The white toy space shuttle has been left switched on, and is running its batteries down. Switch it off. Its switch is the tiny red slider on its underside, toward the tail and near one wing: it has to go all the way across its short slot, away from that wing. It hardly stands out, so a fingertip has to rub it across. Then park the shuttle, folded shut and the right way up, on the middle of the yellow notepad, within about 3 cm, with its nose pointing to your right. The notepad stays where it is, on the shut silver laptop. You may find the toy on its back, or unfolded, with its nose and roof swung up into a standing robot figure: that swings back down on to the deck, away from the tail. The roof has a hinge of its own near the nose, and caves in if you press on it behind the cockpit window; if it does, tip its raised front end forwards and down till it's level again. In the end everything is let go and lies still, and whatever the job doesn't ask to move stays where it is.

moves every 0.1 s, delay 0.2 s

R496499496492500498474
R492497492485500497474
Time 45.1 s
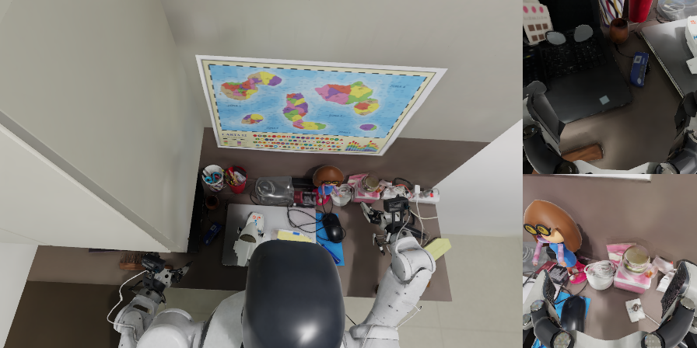C566 R597753350479524595598502521121e583781232 L423784306531528591595500468120e426738177

R489490492483499495482
R489490492483498495500e548480515
R488490493483498495500e554473514
R489493491482499493500
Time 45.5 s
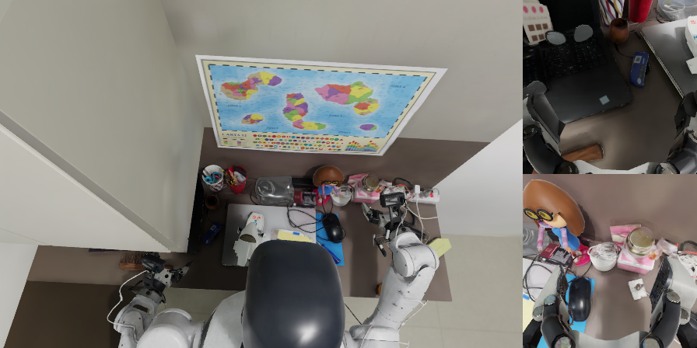C566 R594753347480545587598503521095e592777237 L423784306531528591595500468120e426738177

R487492491483499494500
R486493491483499495500e573426504
R486496490481499494500e564416508
R486497490481500493500
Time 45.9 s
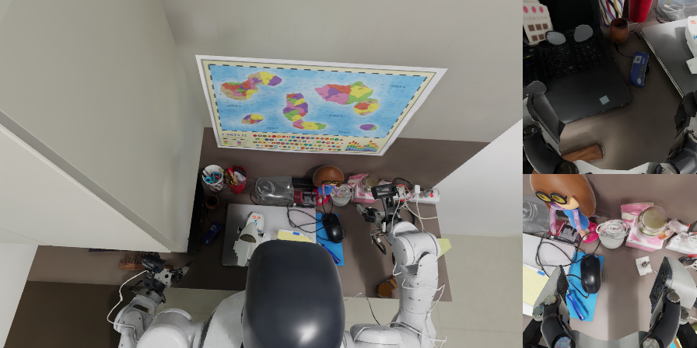C566 R588751343482566573598503521095e615761243 L423784306531528591595500468120e426738177

R482495490482501494500
R478494490482501495500e517425529
R473493489482502496500e508425532
R468494486480504496500e500421537
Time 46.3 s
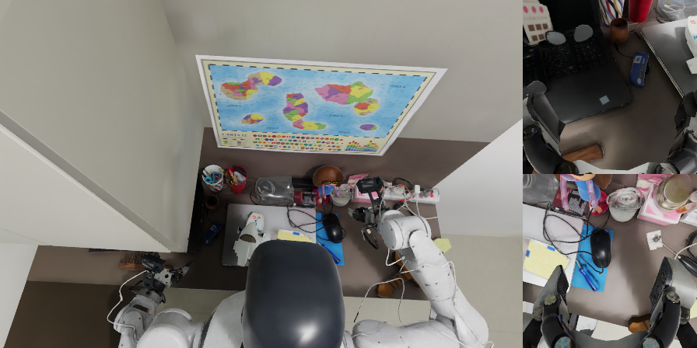C566 R580751339486583554598502522095e631733250 L423784306531528591595500468120e426738177

R474494487482505496500e496428532
R470494487483506496500e490429534
R467494487483508495500e484432537
R464494488485508494500e478439539
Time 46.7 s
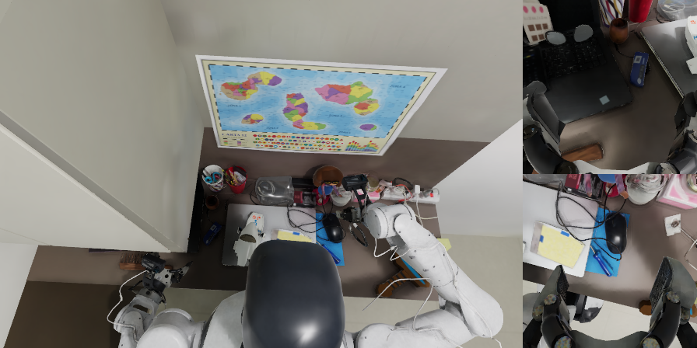C566 R570751335487591539598505522095e631716260 L423784306531528591595500468120e426738177

R464495492490506495500e476454535
R466497495494504497500
R466501495495504499500
R478501497497502500500
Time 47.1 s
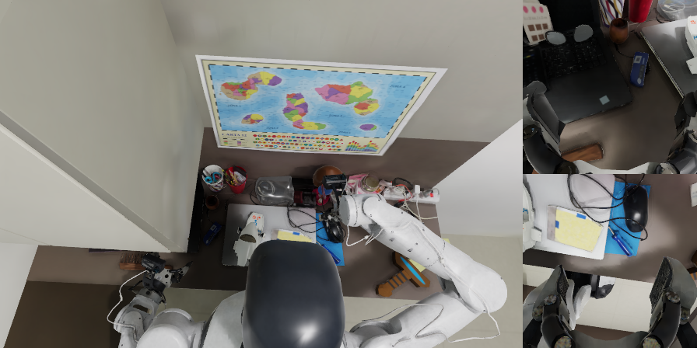C566 R555750330494597523599503512095e623697273 L423784306531528591595500468120e426738177

R483499500500504498500e472442499
R472500498499505499500e463441502
R468501498499506497500e454445506
R483500501500503497500
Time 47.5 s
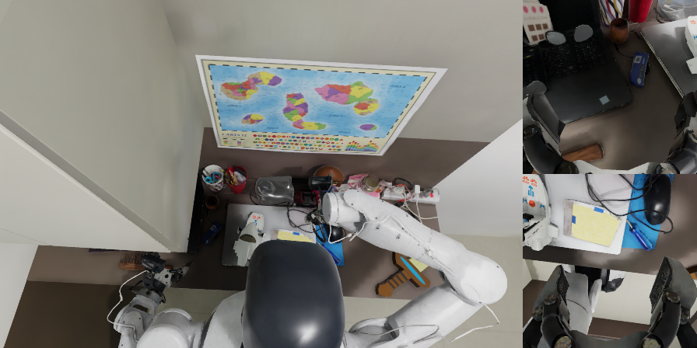C566 R543751327493598517600506507095e614682276 L423784306531528591595500468120e426738177

R482501501501503498500
R472502499501505500500
R466503497501504500500
R480502499
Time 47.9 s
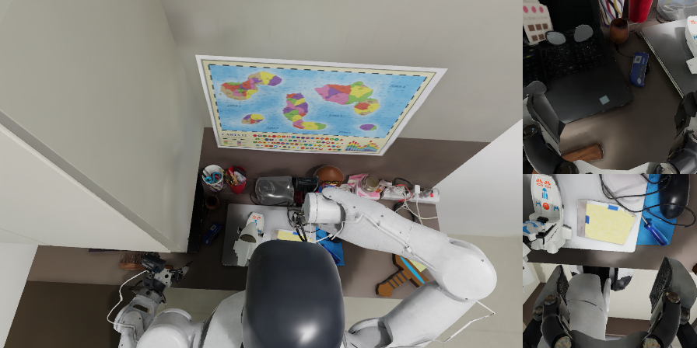C566 R533752326495599517600505501095e601668278 L423784306531528591595500468120e426738177

R479502499501503500500e474486502
R471503499502505501500e466484503
R466504499503505500500
R480503500502503499500
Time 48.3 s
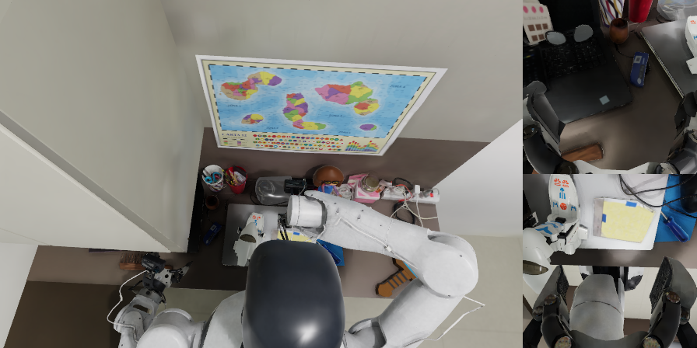C566 R522753324495598517600506495095e590662280 L423784306531528591595500468120e426738177

R477503499502502500500e472490499
R470504499503505501500e463486496
R468503500504505500500
R479502501503503500500
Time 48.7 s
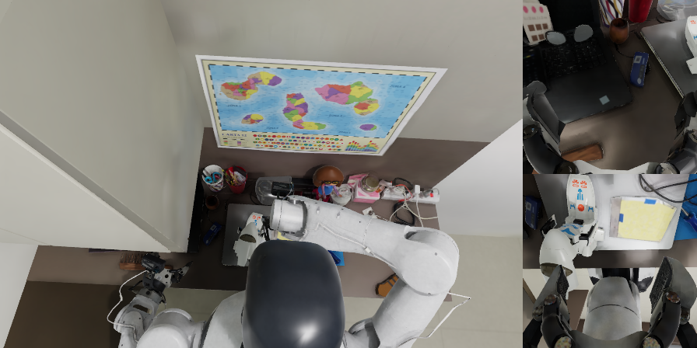C566 R510754323495598520599507489095e578659281 L423784306531528591595500468120e426738177

R482502500503502501500e472489490
R483502500502502501500e469487486
R486501502503502499500
R488500502502502500500
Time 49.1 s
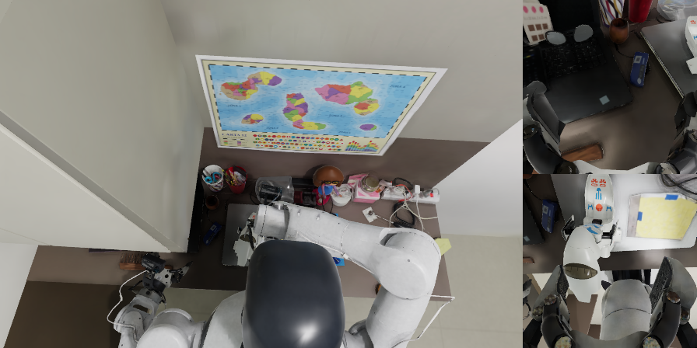C566 R501756321494597523598510485095e566655278 L423784306531528591595500468120e426738177

R490501501502502500500e478493488
R491500501e478492486
R495500501
R494500501501501500500
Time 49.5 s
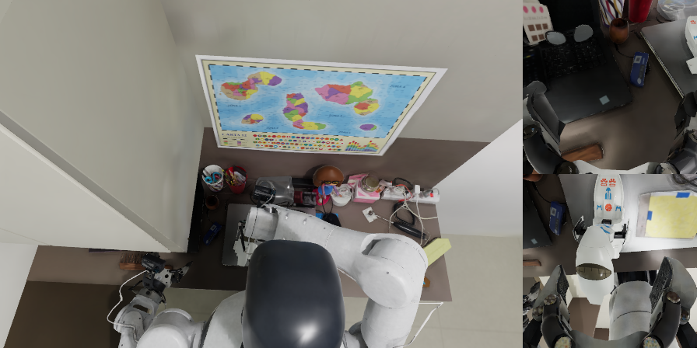C566 R496756321494597525598511483095e558653275 L423784306531528591595500468120e426738177

R493500501501502501500
R492500501e487497493
R495500501e490497493
hold
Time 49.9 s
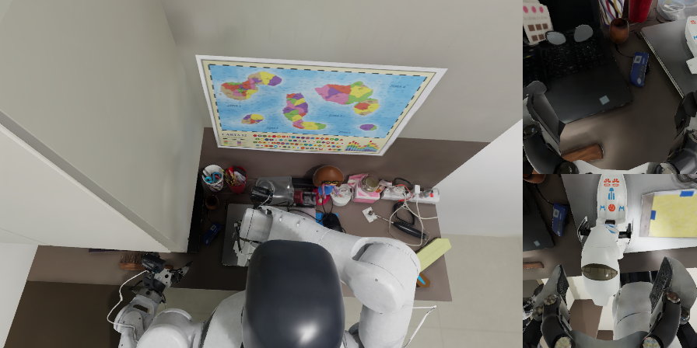C566 R493757321494596526598511481095e553652272 L423784306531528591595500468120e426738177

hold
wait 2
R496510502
R492521504499502499500
R495517502
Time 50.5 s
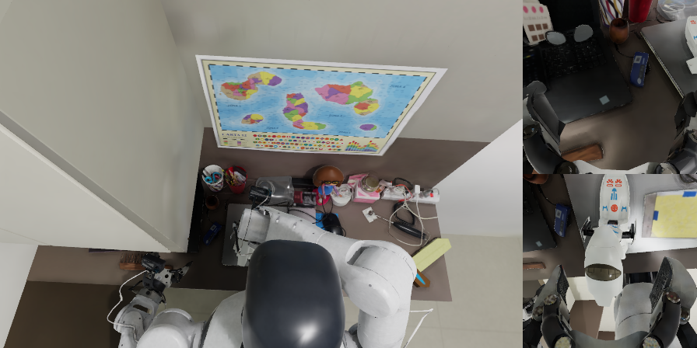C566 R492757321494596527597511481095e551652271 L423784306531528591595500468120e426738177

R496516502499501498500
R497516503499501498500
R497519501498501497500e494514516
R498511501e501510514
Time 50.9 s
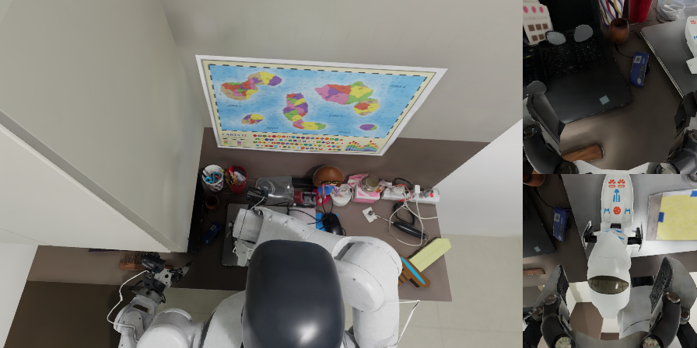C566 R490764323497596526597509479095e546655274 L423784306531528591595500468120e426738177

R497510499498500499500
R498509501498500498500
R499510501
R499509501499500498500
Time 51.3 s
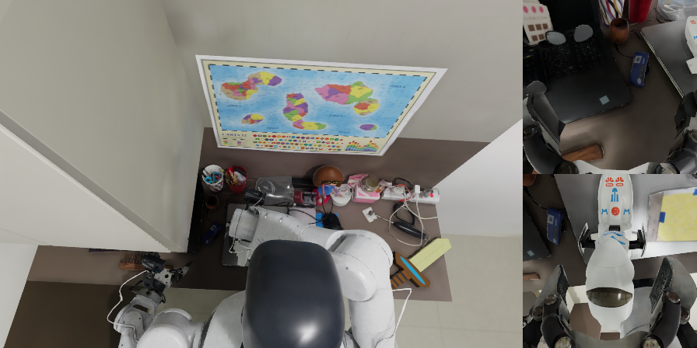C566 R489768323500597524597506478095e544659278 L423784306531528591595500468120e426738177

R500509501499500498500
R500508501499500498500
R500508500499501497500e499509509
R500505500e501507508
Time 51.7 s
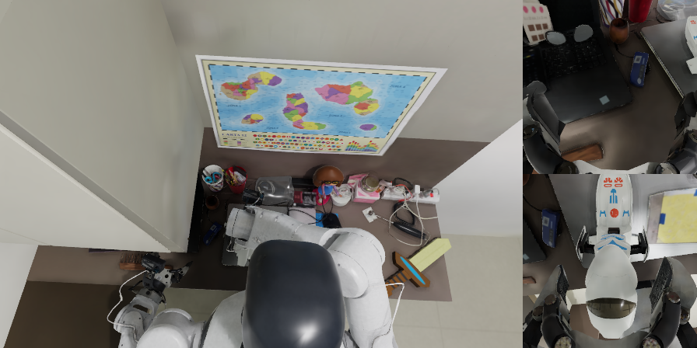C566 R488771324502597523597503477095e541661280 L423784306531528591595500468120e426738177

R498503498
hold
hold
R500501500499500501460
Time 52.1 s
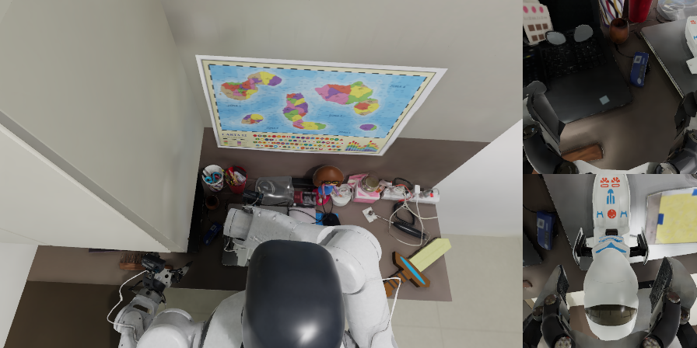C566 R489773324505597523597500477095e541663282 L423784306531528591595500468120e426738177

R500501500499500501460
R500500499500500500460
R499500499500499500460
R499500500500499500460
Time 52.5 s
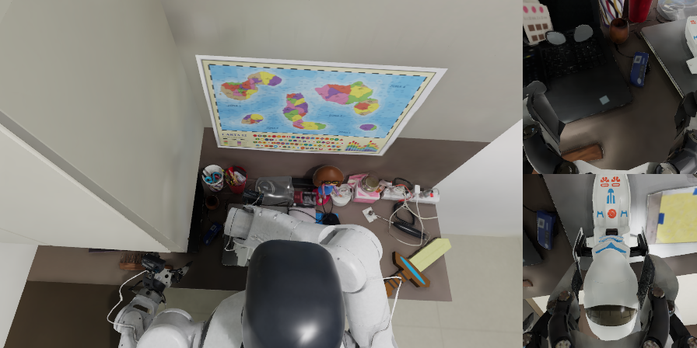C566 R489773324504597522597501476063e542663282 L423784306531528591595500468120e426738177

R500500500500500500460
R500500500500500500460
hold
hold
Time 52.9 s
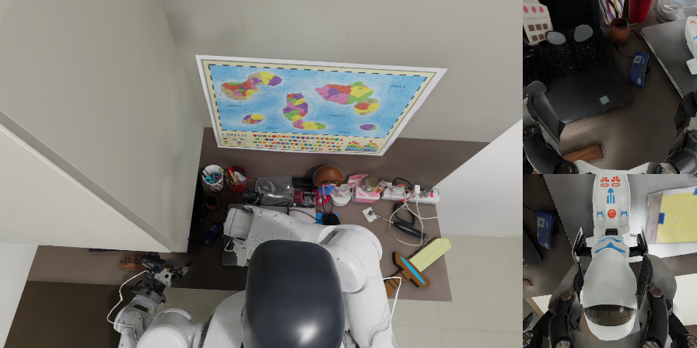C566 R488773323504597522597501477061e542664282 L423784306531528591595500468120e426738177

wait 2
R503502510
R506504520498500500490
R507508525
R507510524498501501490
R507513522498501501490
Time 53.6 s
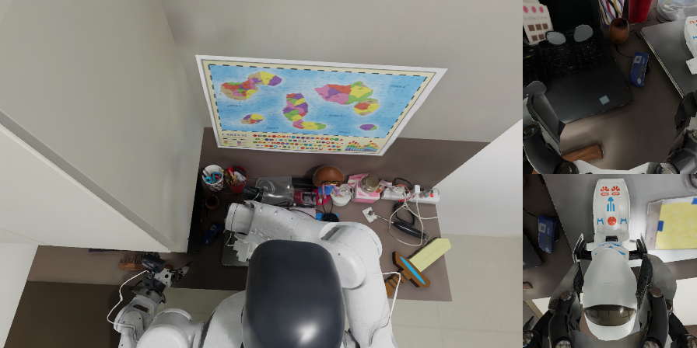C566 R489774329504598521598500478061e542666285 L423784306531528591595500468120e426738177

R507515521497501501490
R506517519497501501490
R506519517
R505521515498500501490
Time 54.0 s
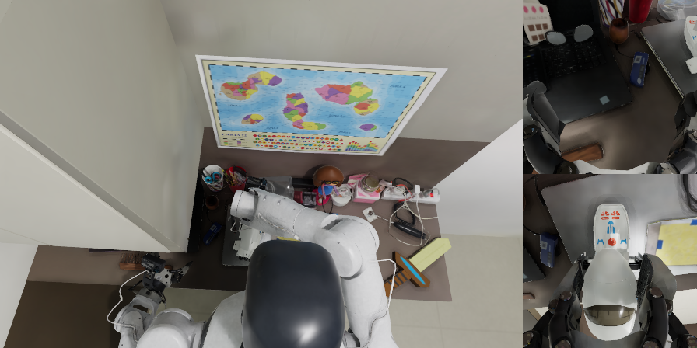C566 R492778338504598519597501478060e543672290 L423784306531528591595500468120e426738177

R504523514497500501490
R504525512
R503526510498501500490
R502526507497500500490
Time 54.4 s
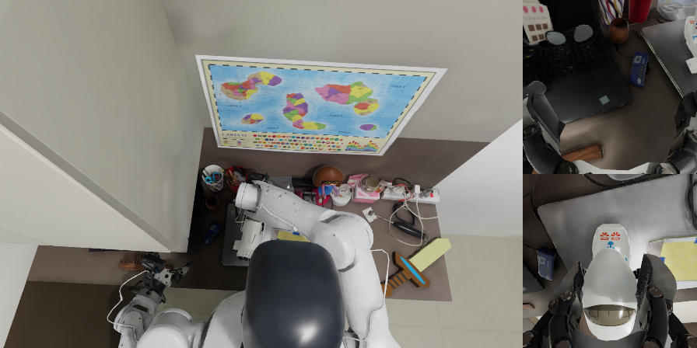C566 R493786345502599516597501477060e543680295 L423784306531528591595500468120e426738177

R501525504
R500518501
R498517497498500501460e503515506
R499515498498500501460e504515506
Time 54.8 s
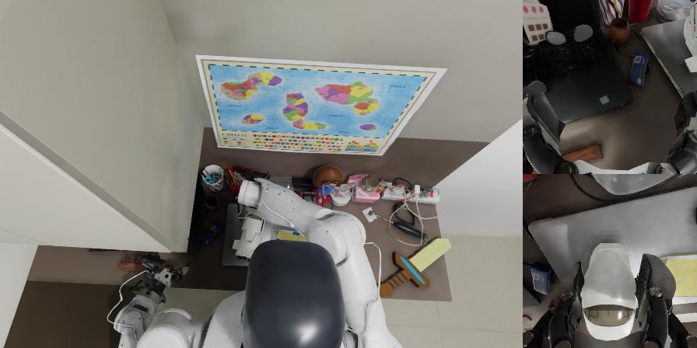C566 R494795348503599514597501477059e542688298 L423784306531528591595500468120e426738177

R499515498498500501460
R499512498
R499509498
R498508498
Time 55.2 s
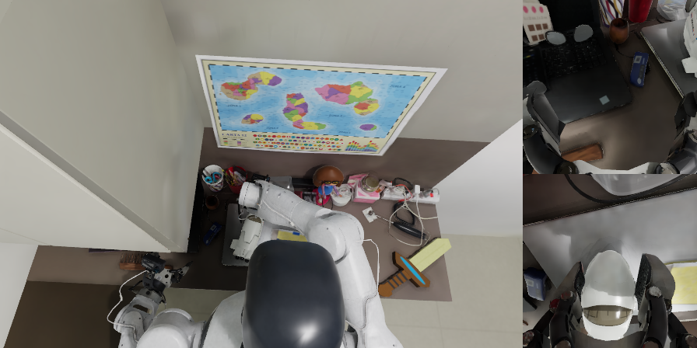C566 R494800348502599513597501477058e542692300 L423784306531528591595500468120e426738177

R498508498
R499509497
R499509497499500500490
R499506498
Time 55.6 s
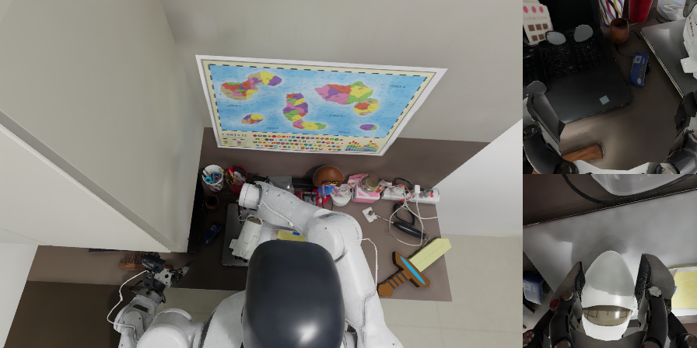C566 R494803348502599512597501477057e542694300 L423784306531528591595500468120e426738177

R499504498e503505502
R499503497e503504502
R499503497
R499502497
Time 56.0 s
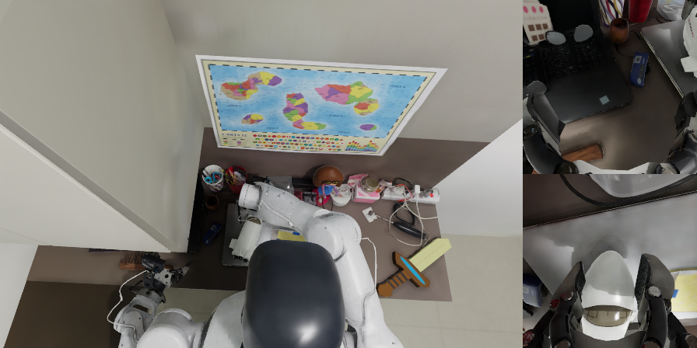C566 R494804348502599512597501477057e542696300 L423784306531528591595500468120e426738177

R499502497
R499502497
R499502497
R499502497
R499502497
R499502497499500500540
R499502497499500500540
R499502497499500500540
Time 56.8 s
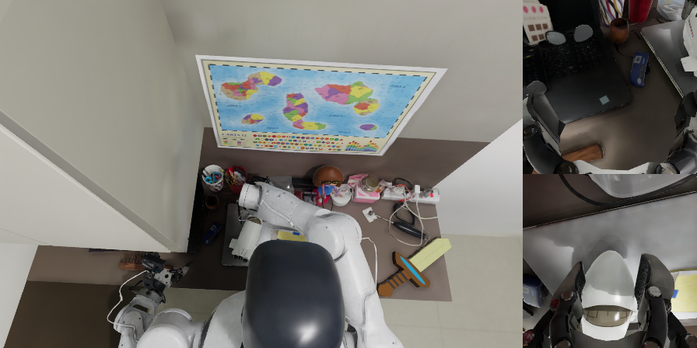C566 R494805348502599512597501477059e543696301 L423784306531528591595500468120e426738177

R500499500500500500531
R500499500500500500516
R500499500500500500508
hold
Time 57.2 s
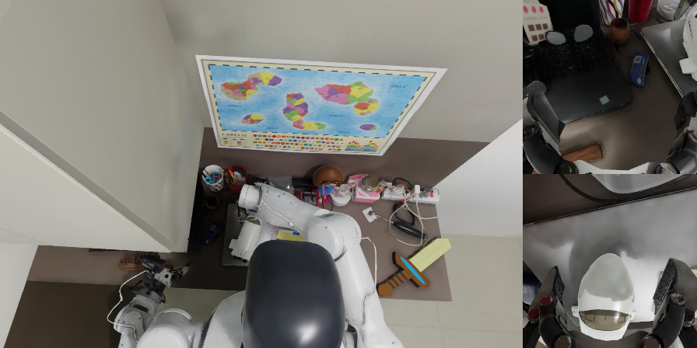C566 R494805347502599511597500477106e542697301 L423784306531528591595500468120e426738177

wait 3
R500498500
R500496500
R495486487501504500500
R489477473503508500500
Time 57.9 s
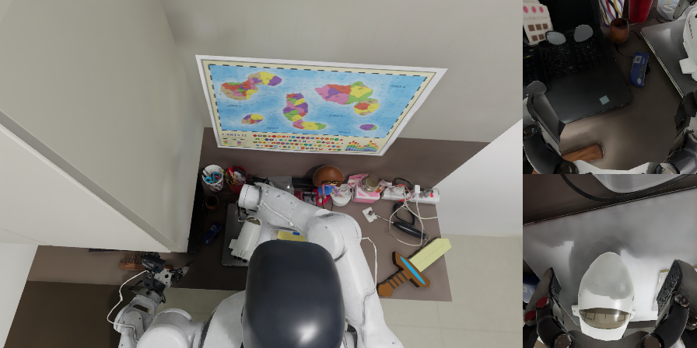C566 R494805347502599511597500477111e543695300 L423784306531528591595500468120e426738177

R485477467503506499500
R486483467502503499500
R490489475502501499500
R490494474
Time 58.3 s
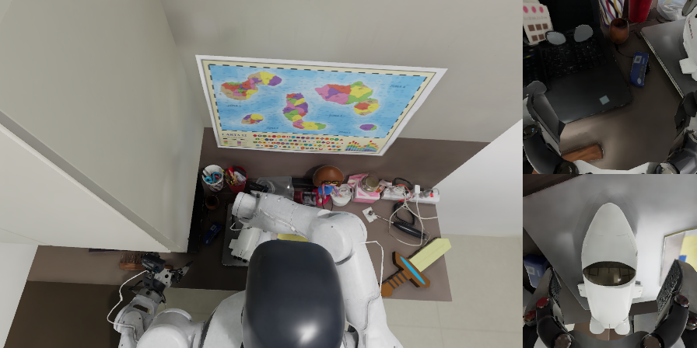C566 R490798337504599513595501468111e544688299 L423784306531528591595500468120e426738177

R490497473
R490499473
R494499486
R496504491500500500500
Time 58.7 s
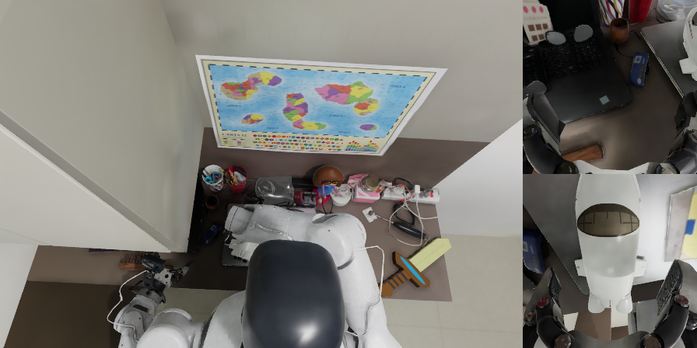C566 R487795325504599514594501467111e541684296 L423784306531528591595500468120e426738177

R496508492499501501500e505510506
R496510490498500501500e506512508
R496509490497500502500
R498507493
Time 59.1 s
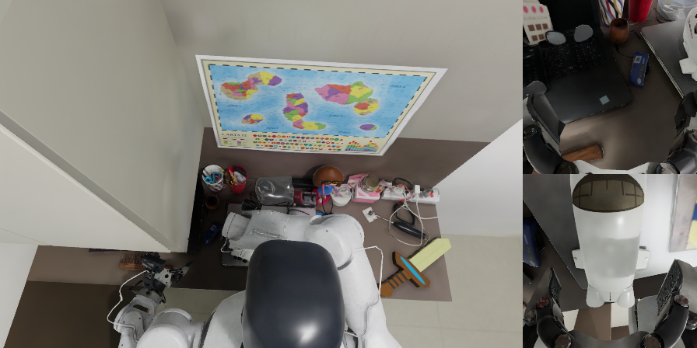C566 R485797321504599514594501467111e541684296 L423784306531528591595500468120e426738177

R498506495498500500500
R498506494
R498506494498500501500
R499506495e505508504
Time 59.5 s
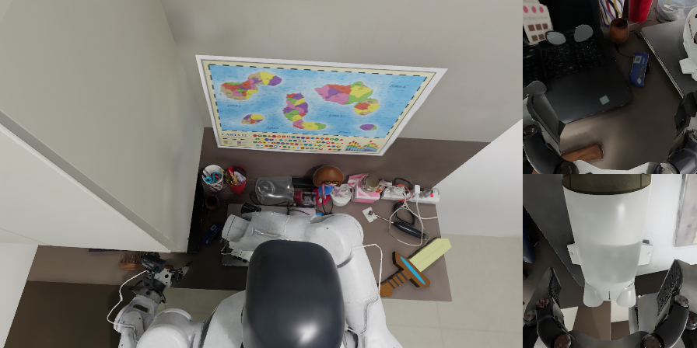C566 R484799318503599511594501467111e541687297 L423784306531528591595500468120e426738177

R500504497
R499502498
hold
hold
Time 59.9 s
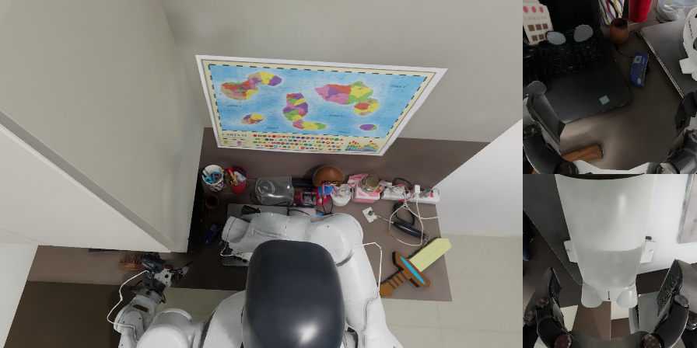C566 R483801316502600509594501467111e542689298 L423784306531528591595500468120e426738177

hold
R500506501498500501500
R500511501496500501500
R500512501496501501500
R500508501
R501506500498500501500
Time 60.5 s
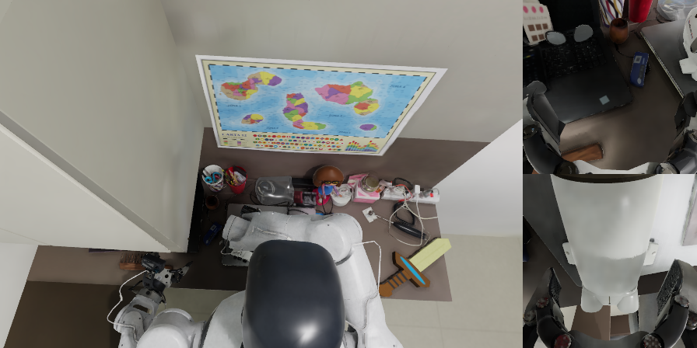C566 R483803316501600506595501468111e542691299 L423784306531528591595500468120e426738177

R501507500
R501508501498501501500
R500508501497501501500
R500508501
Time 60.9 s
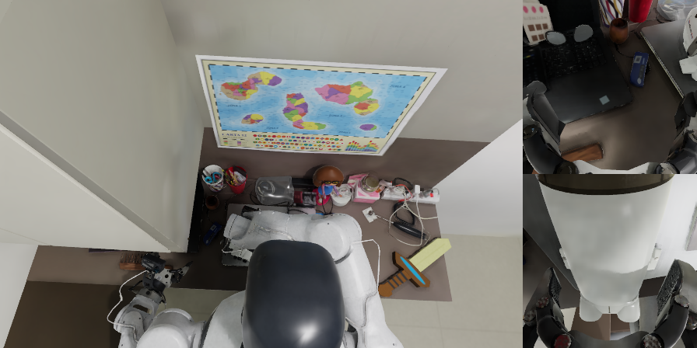C566 R483806316500600503595501467111e543694300 L423784306531528591595500468120e426738177

R500505501
R500502500
hold
hold
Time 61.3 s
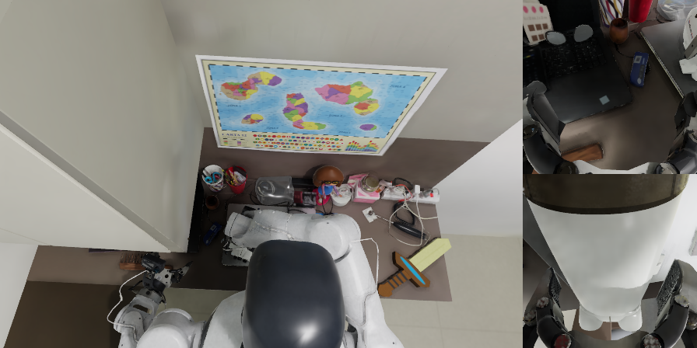C566 R483808316500600501594501467111e543696301 L423784306531528591595500468120e426738177

R500501500499499500460
R500501500499499500460
R500500500500500500460
R500500500500500500460
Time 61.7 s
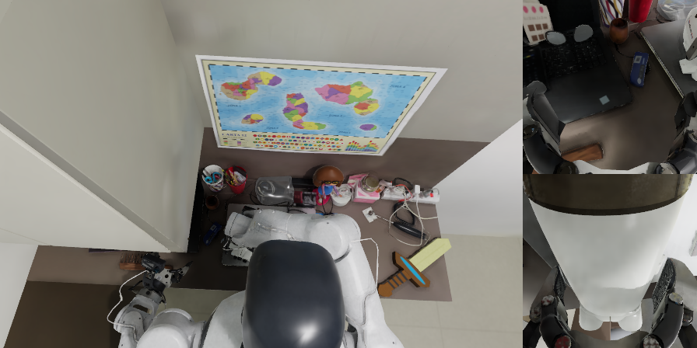C566 R483808316500600501594500467091e543696301 L423784306531528591595500468120e426738177

R500500500500500500460
R500500500500500500460
R500500500500500500460
hold
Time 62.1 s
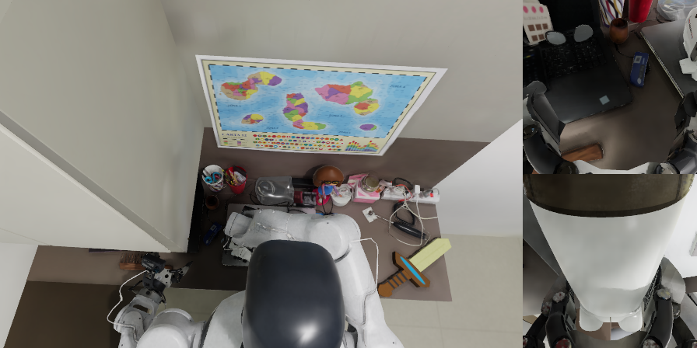C566 R483808316500600501594500467076e543696301 L423784306531528591595500468120e426738177

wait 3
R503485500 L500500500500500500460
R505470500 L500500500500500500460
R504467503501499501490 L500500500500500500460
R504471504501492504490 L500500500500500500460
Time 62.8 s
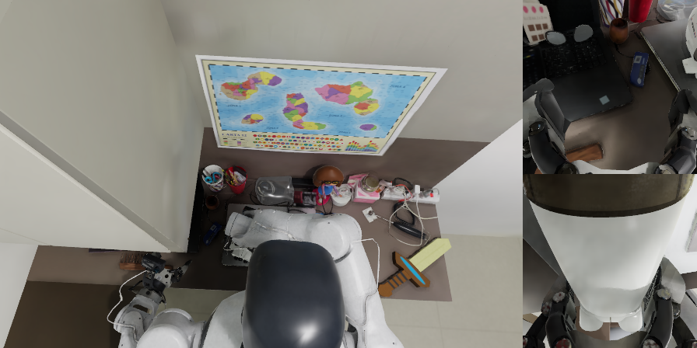C566 R484805316500600500594500467076e544694301 L423784306531528591595500468099e426738177

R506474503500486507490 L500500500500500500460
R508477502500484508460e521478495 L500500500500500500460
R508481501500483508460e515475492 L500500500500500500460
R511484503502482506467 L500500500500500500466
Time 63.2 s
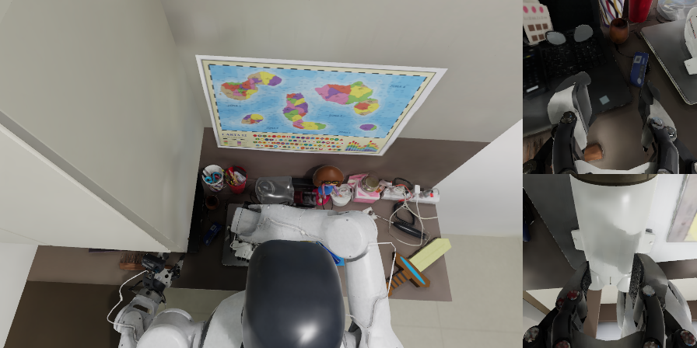C566 R486794317493600500598506481038e552687300 L423784306531528591595500468041e426738177

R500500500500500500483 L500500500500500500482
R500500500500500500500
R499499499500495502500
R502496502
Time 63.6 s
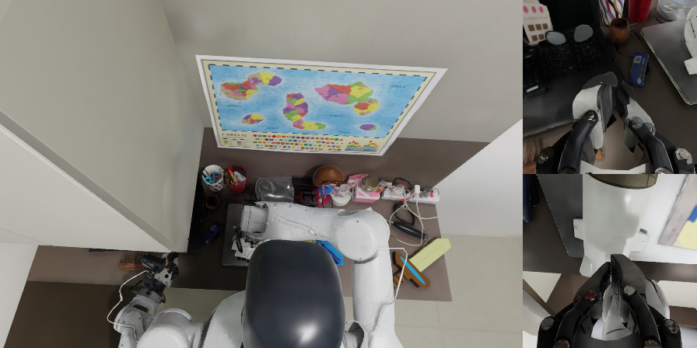C566 R487791317488599499599512494000e556682299 L423784306531528591595500468000e426738177

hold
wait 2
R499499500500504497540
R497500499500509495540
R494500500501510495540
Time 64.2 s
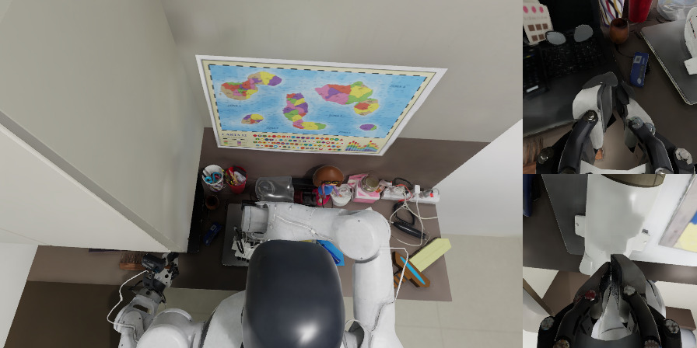C566 R488791317488599498599512496004e556682299 L423784306531528591595500468000e426738177

R495500499501510495540e476492492
R496501499501510494540e473490490
R498500503502510493540
R499509503501506496527
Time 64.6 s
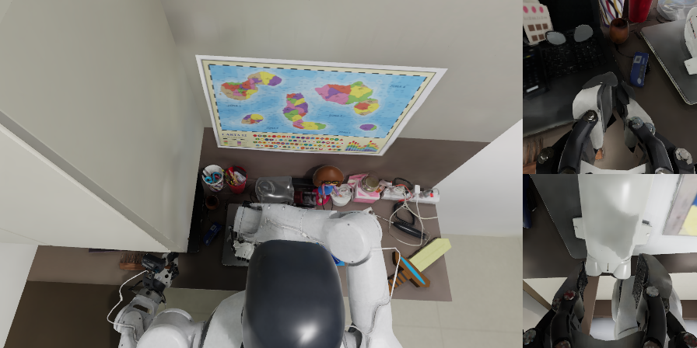C566 R486791316495600499598505481061e550681297 L423784306531528591595500468000e426738177

R499518502501501499514
R500522500500500500505
R500519499
R500515500
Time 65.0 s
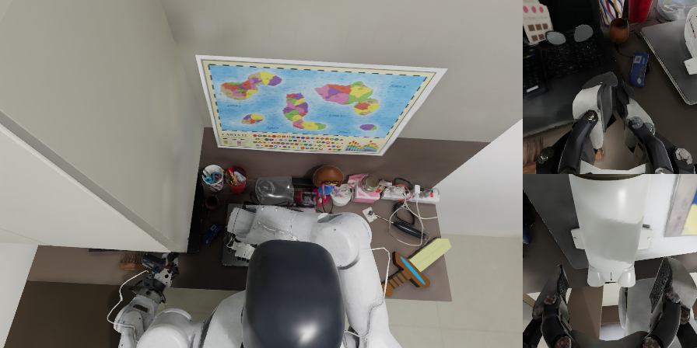C566 R486795316499600501597501475095e544682296 L423784306531528591595500468000e426738177

R500509500
R500508500
R500508501
R500509500
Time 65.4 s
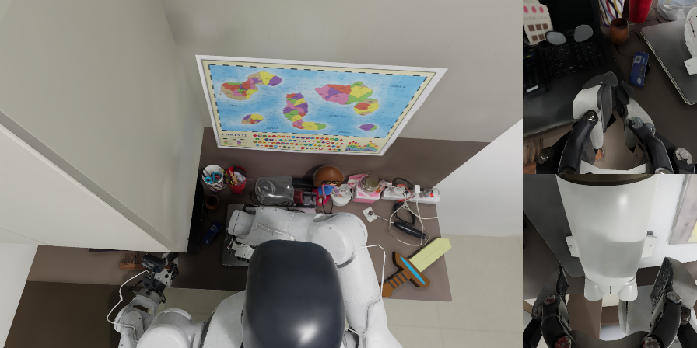C566 R486800316499600501597501475096e543685297 L423784306531528591595500468000e426738177

R500508500
R500508500
R500508501
R500506500
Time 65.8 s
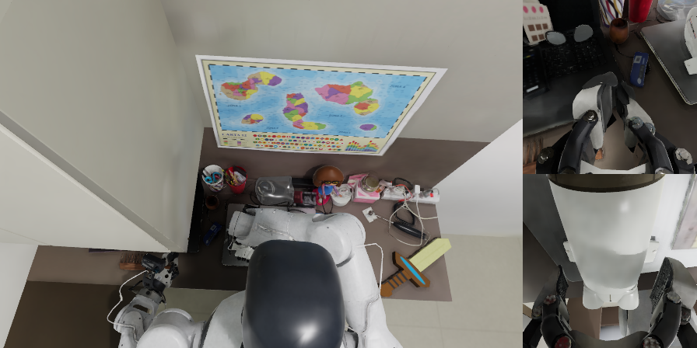C566 R486803316499600501597501475096e542687298 L423784306531528591595500468000e426738177

R500503500e503505503
Re503504502
hold
hold
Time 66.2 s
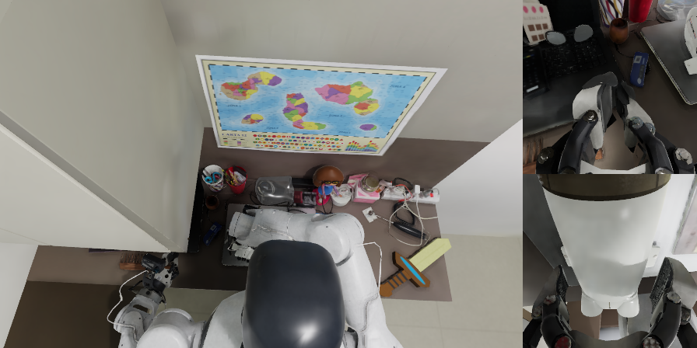C566 R486804316499600501597501475096e542689298 L423784306531528591595500468000e426738177

hold
R500503500
R500506500
R500506500
R500506500
